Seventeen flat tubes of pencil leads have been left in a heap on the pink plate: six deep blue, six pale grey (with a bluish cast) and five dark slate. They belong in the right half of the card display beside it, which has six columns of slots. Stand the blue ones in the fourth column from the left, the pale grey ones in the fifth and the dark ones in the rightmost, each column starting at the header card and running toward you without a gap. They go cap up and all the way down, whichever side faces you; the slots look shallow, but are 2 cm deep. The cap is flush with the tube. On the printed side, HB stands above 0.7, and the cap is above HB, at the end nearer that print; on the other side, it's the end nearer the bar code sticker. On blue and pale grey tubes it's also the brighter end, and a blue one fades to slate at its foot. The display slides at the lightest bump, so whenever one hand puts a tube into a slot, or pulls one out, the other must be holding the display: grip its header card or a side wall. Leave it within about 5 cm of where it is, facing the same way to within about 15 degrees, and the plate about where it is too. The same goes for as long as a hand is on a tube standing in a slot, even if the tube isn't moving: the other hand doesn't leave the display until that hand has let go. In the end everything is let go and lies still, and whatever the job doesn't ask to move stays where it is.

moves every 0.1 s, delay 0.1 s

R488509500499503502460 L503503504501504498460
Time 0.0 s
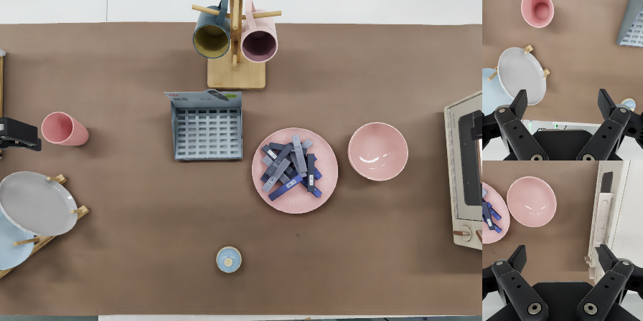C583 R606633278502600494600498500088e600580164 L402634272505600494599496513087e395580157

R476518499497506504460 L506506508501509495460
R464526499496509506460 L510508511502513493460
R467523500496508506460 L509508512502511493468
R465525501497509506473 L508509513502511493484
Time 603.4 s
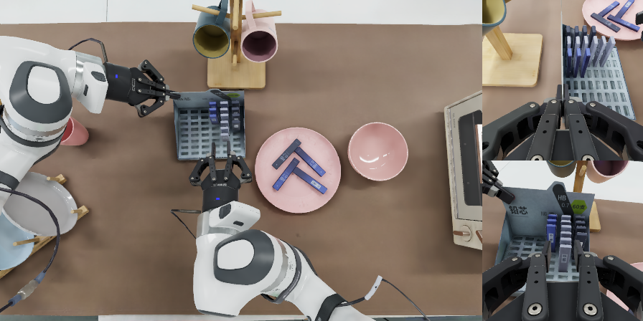C583 R487679283498546589600493506032e572588172 L460682313577564502502500400003e395601199

R554493490478493488500 L495503500
R556501489478492489500 L495503500
R554505488478491489500 L495503500
R553509487478490490500 L495503500
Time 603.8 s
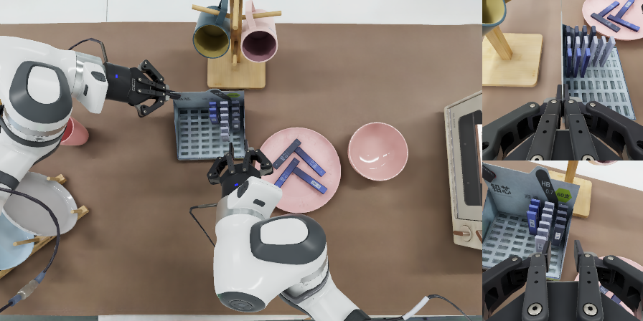C583 R498677282498566575597484517032e580584168 L460682313577564502502500400003e395601199

R553512486479490491500 L495503500
R552515486479489491500 L495503500
R552517486479489492500 L495503500
R552518486478488492500 L495503500
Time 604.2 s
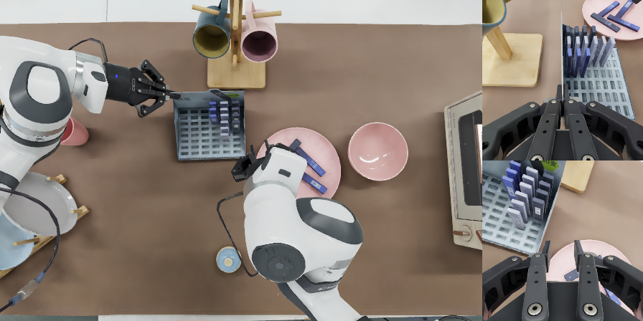C583 R510681282497583556593481532032e584583166 L460682313577564502502500400003e395601199

R553519486478488492500 L495503500
R553521485478488492500 L495503500
R551521485478488493500 L495503500
R549522486477488494500 L495503500
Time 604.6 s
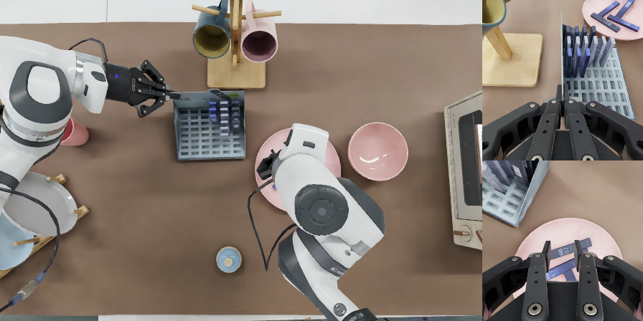C583 R523687280496594534586486549032e586583167 L460682313577564502502500400003e395601199

R547522489477488495500 L495503500
R545526492476487496500 L495503500
R542531495476487497500 L495503500
R530526498482491497500 L495503500
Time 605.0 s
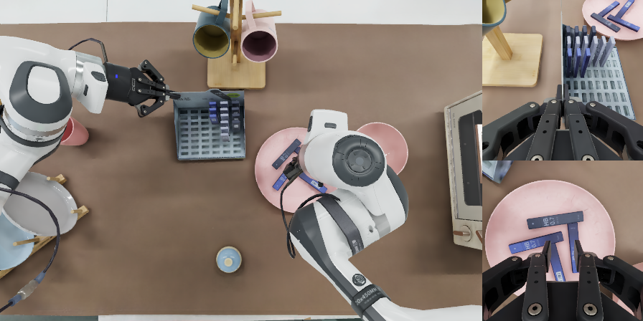C583 R536693277497599511577495563032e587583170 L460682313577564502502500400003e395601199

R522528499487494498500 L495503500
R516528497490496498500 L495503500
R513524494491497498500 L495503500
R512522494493499498500 L495503500
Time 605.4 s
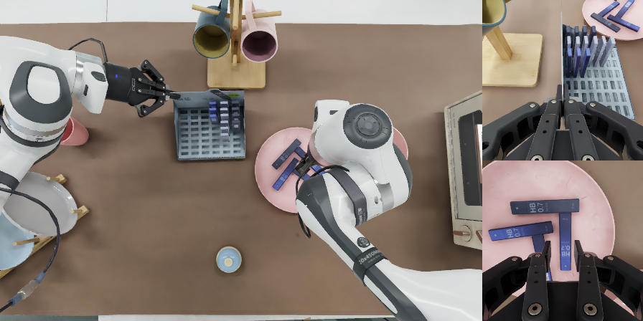C583 R542701278497600499572503569032e587586177 L460682313577564502502500400003e395601199

R510519495495500499500 L495503500
R509517495497501499500 L495503500
R508512496 L495503500
R508511497 L495503500
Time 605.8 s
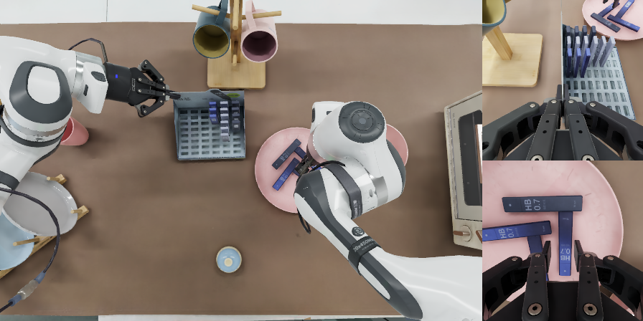C583 R542706277498600496571505570032e586588181 L460682313577564502502500400003e395601199

R508511497 L495503500
R508513497 L495503500
R509512496 L495503500
R509513496 L495503500
